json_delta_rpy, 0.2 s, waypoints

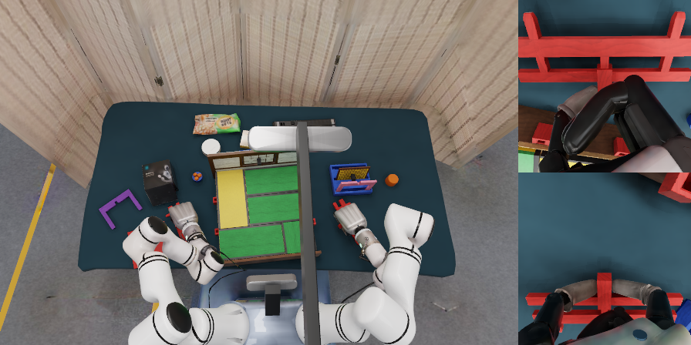R 318 -285 32, 3 -7 -100, 91 42 0, 14, tips 14 96 114, 4 115 148, -8 77 94, -25 82 77, -43 75 77. L 350 273 32, 12 -27 -96, 91 41 0, 14, tips 17 97 112, 44 111 139, 34 76 79, 51 74 70, 61 80 51. Camera 15 45 1238, 40 -2 -92, -3 -100 1

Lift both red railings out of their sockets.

{"right": {"position": {"x": -1.9, "y": -1.0, "z": -4.1}, "rotation": {"roll": 0.1, "pitch": 0.1, "yaw": -0.2}, "grip": 0.00, "thumb": {"thumb_x": 0.0, "thumb_y": 0.0, "thumb_z": 0.1}, "index": {"index_x": 0.0, "index_y": -0.4, "index_z": -0.1}, "little": {"little_x": 0.0, "little_y": 0.0, "little_z": -0.1}}, "left": {"position": {"x": -1.0, "y": -0.1, "z": -3.3}, "rotation": {"roll": 0.1, "pitch": 0.0, "yaw": 0.0}, "grip": 0.00, "thumb": {"thumb_x": 0.0, "thumb_y": 0.0, "thumb_z": 0.1}, "index": {"index_x": 0.0, "index_y": -0.4, "index_z": -0.2}, "middle": {"middle_x": -0.1, "middle_y": 0.0, "middle_z": -0.1}}}
